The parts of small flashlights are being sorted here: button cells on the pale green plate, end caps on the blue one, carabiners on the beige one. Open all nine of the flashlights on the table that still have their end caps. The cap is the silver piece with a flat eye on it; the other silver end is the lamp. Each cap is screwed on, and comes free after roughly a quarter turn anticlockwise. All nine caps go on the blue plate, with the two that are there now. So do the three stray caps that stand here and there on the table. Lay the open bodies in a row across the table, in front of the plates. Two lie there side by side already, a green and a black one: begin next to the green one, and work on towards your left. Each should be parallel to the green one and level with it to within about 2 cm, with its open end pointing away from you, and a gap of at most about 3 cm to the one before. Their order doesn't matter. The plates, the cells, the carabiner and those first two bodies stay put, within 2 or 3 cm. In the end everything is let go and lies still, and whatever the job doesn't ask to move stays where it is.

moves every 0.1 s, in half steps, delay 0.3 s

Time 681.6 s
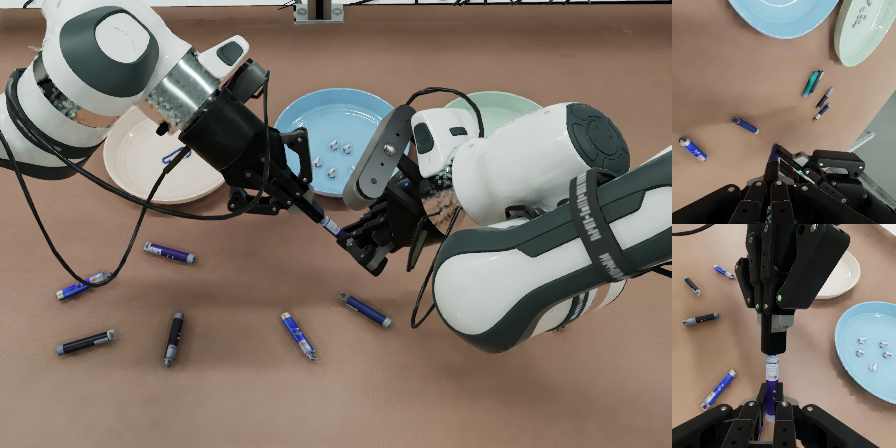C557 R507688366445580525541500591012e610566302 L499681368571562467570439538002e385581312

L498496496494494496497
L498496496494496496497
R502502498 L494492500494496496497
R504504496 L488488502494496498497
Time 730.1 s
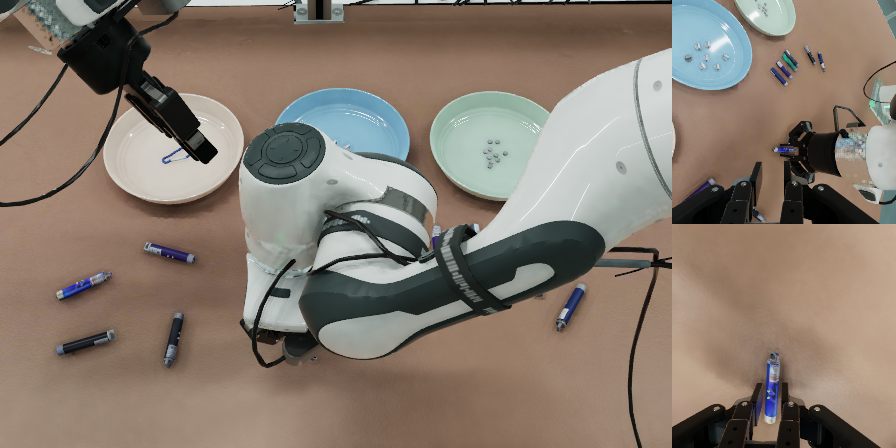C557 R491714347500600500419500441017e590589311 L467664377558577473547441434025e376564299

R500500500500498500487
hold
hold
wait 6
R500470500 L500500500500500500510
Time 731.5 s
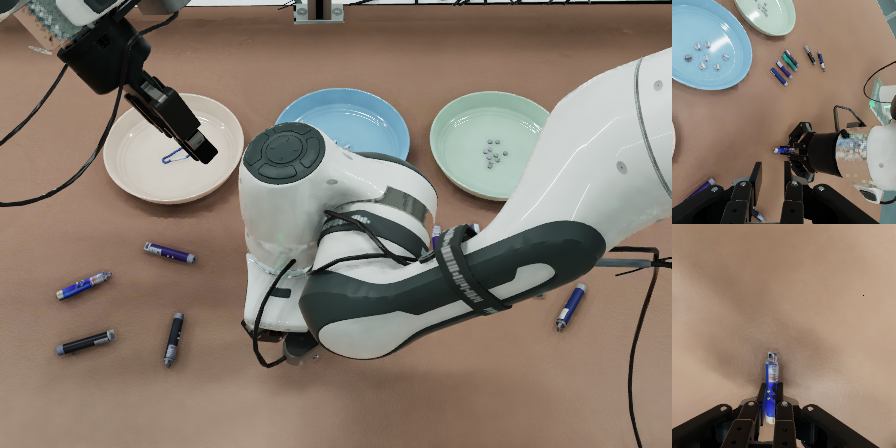C557 R491713347499600501420500440013e591589310 L467664377558577473547441434030e376564299

R511472484494544508490
R509482482494554512490
R507486484494560514490
R506484486493562516490
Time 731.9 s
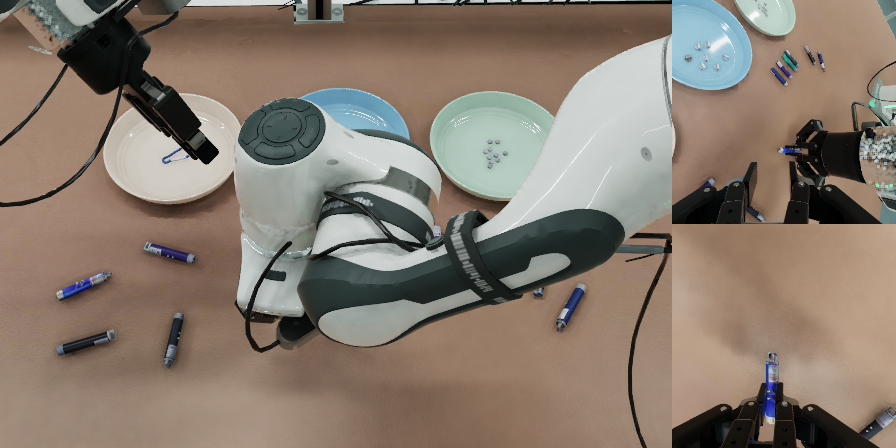C557 R490704349498600505417501444013e592584308 L467664377558577473547441434035e376564299

R506482488493562516490
R506478490493562516490
R506478490491562516490
R506478490491562518490
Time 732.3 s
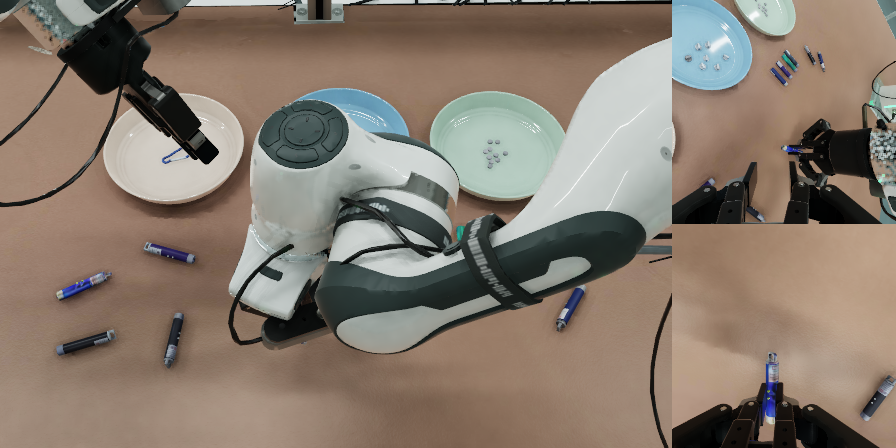C557 R490702349492599506405494471013e594580306 L467664377558577473547441434035e376564299

R504478490491560518490
R504478490489560518490
R504478492489560518490
R502476492489562518490
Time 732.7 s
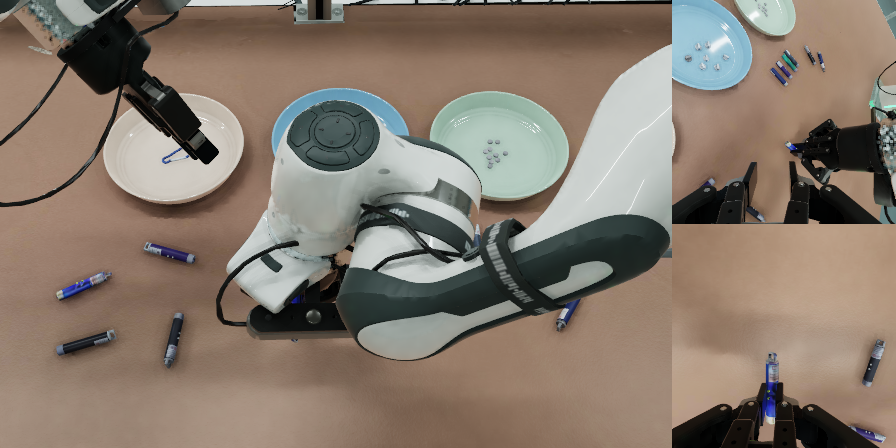C557 R491700349485598509401485498013e596576304 L467664377558577473547441434035e376564299

R502476494487562518490
R502476492487560518490
R502476494487560520490
R504478496487560520490
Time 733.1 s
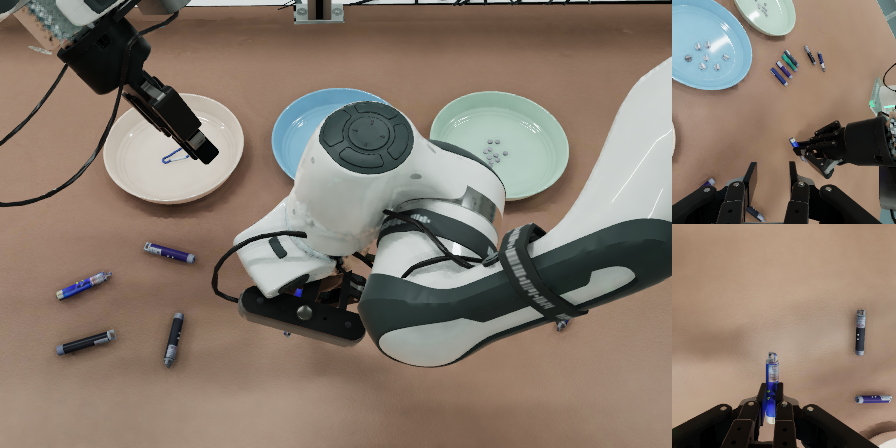C557 R491698349480597511405478522013e597572302 L467664377558577473547441434035e376564299

R504478496485560520490
R506478498485558520490
R506478500483558519490
R506480502483558521490
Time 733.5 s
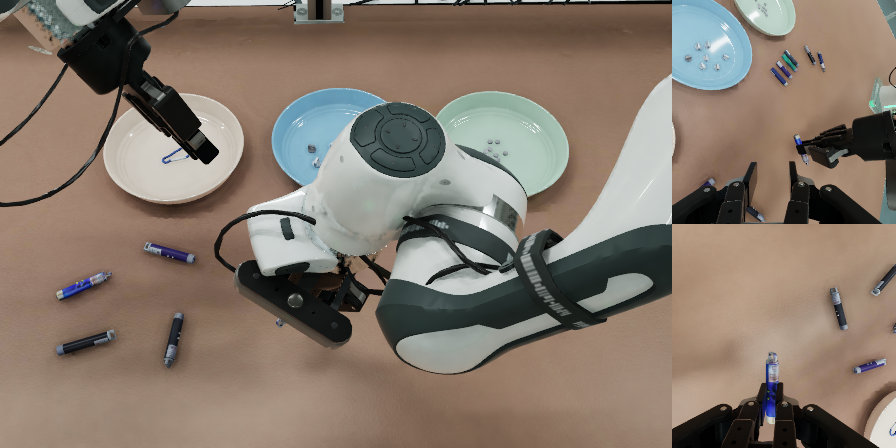C557 R492695350473596513417470547013e598569299 L467664377558577473547441434035e376564299

R508482504481558521490
R510484504481558521490
R510486506481558521490
R510486506481558521490
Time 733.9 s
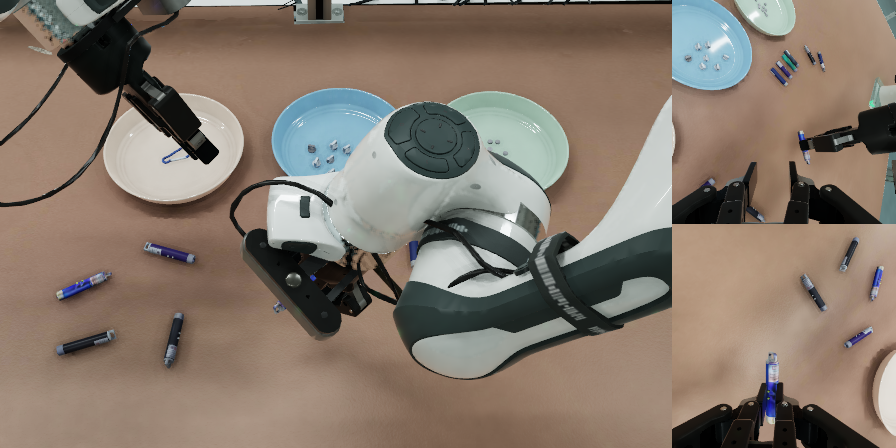C557 R493692351468593515436466569013e599567297 L467664377558577473547441434035e376564299

R510488508479556523490
R512488508477556523490
R514490510477556523490
R516490515477556523490
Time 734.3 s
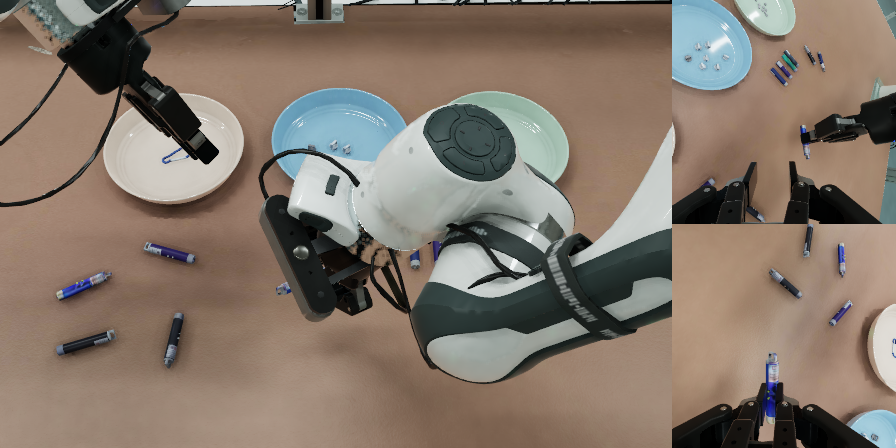C557 R495691354462591518460466585013e600565296 L467664377558577473547441434035e376564299

R517492517477554525490
R519492519475554525490
R521494521473554525490 L526508497504510490500
R519494521471552525490 L552514494509518482500
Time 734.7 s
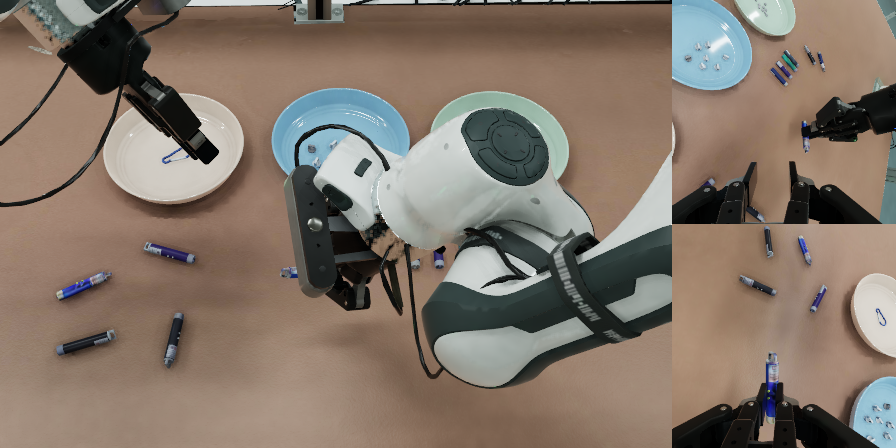C557 R498689356456587521490472595013e602564296 L467664377558577473547441434035e376564299

R519494521471550527490 L576524491515526473500
R517494523473548527490 L592534493517530465500
R509498516477538521490 L576532499515524471500
R509502518477536521490 L574538497517522469500
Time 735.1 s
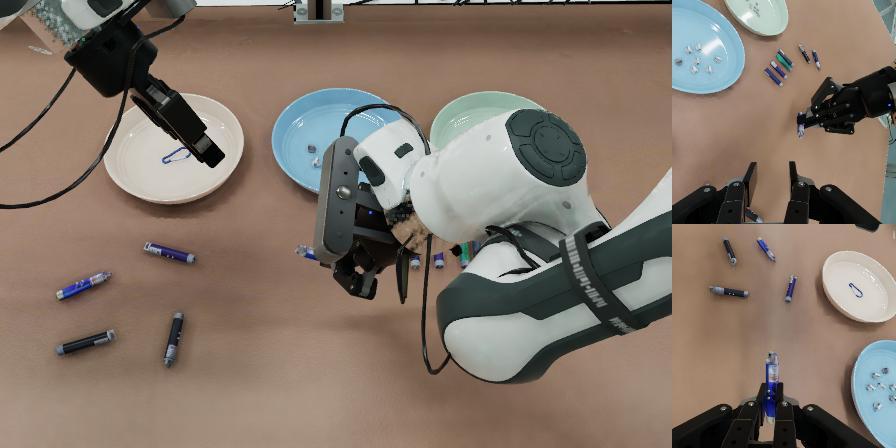C557 R502689360452584523512480597013e604564297 L471664376560575472542441431035e377565300

R505502520475536523490 L576540495519524467500
R499504518479530519490 L562532494517520473500
R494506514483520515490 L562536490517518475500
R486508508488514512490 L558536492515516475500
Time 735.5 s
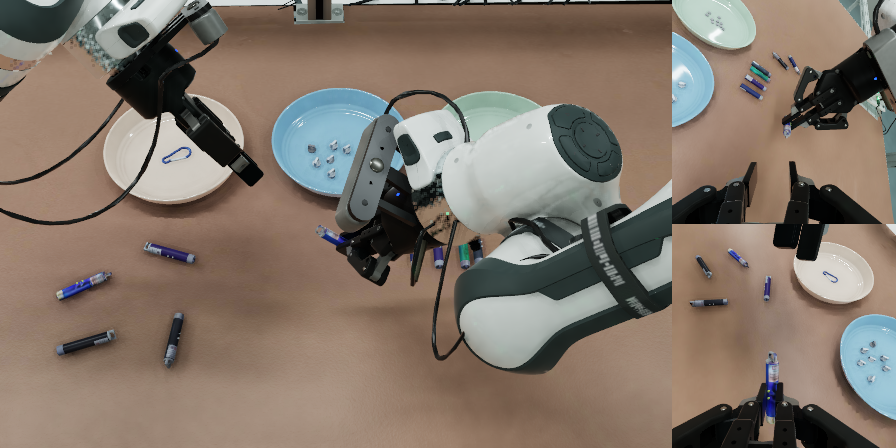C557 R507687364448582526532491594013e609564299 L483670373567567468521442421035e377571306

R478506499490510510490 L550530492515512479500
R476506497490510510490 L544530494511508484500
R478504497490508508490 L540528493506504490500
R478504499490508508490 L536522495504500494500
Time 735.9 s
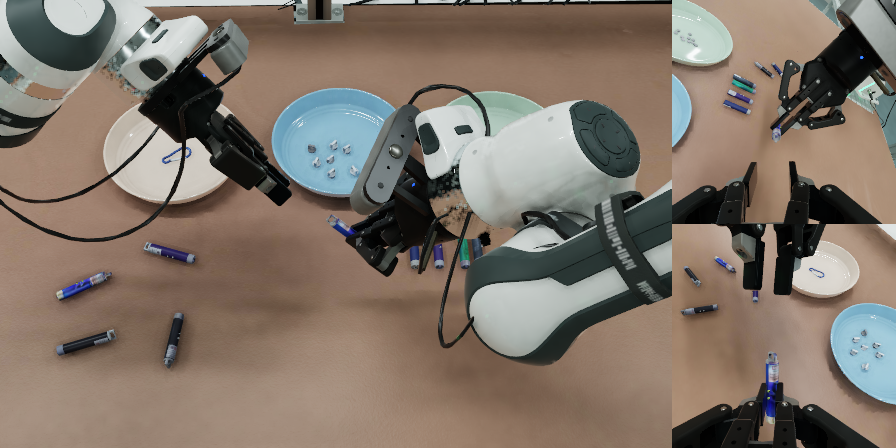C557 R509687366447581526537495593013e611564301 L490674371570562466508445417035e378576310

R480506501490508508490 L534520495504500496500
R480506501490508508490 L526514499504500496500
R480506501490508508490 L522514499
R480506501490508508490 L520514501
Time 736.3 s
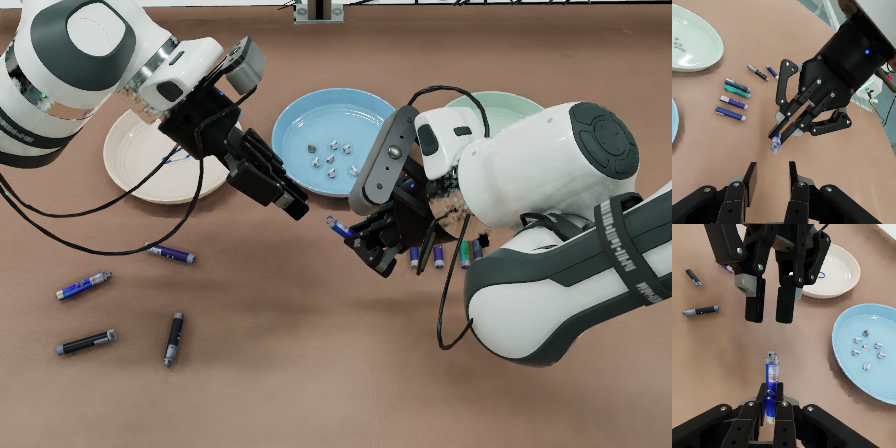C557 R509687365447581526538495593013e611564301 L495678369572560465504446416035e379580313

R480506501490508508490 L520516501
R482504503492508506490 L522518499
R486502508496506506490 L520516499
R488500508 L516514501
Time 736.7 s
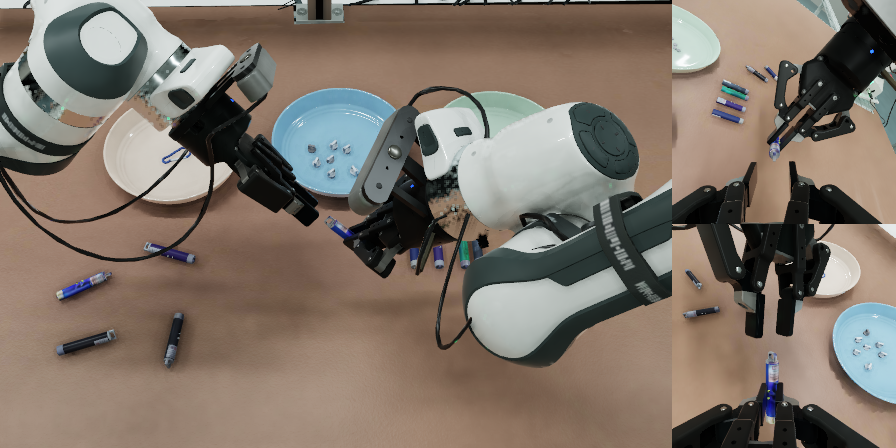C557 R508688365446581525539497592013e611565302 L497680368572560465504446416035e380581314

R492500506 L512510502
R492498504 L508508504
R494498504 L508506506
R494496504 L506506504
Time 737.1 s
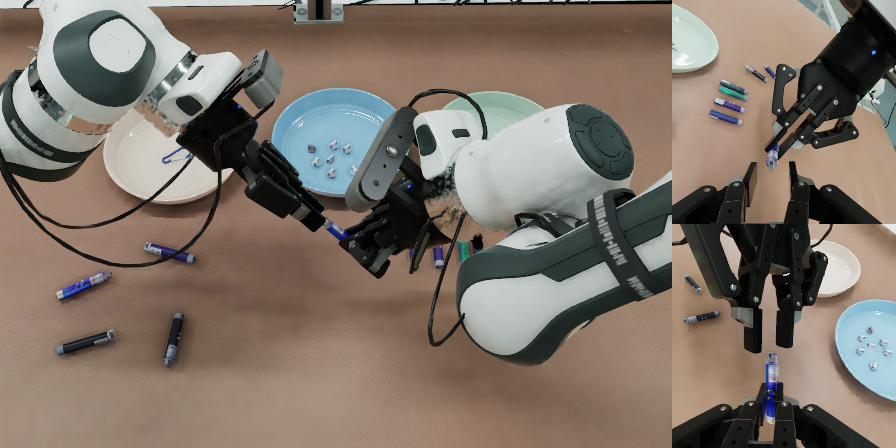C557 R507688365446580525541500591013e611565303 L499681367572560465504446416035e381582314

R494496504 L506506502
R494498504 L506506502
R494498506 L506504502
R494498506 L506504502
